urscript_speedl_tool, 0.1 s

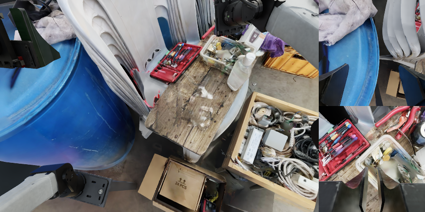R 160 395 473, -17 63 76, 98 1 22, 15. L -313 254 282, 16 57 80, 98 0 -19, 87. Camera 558, -9 89 44, 99 10 0

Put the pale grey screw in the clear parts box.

halt
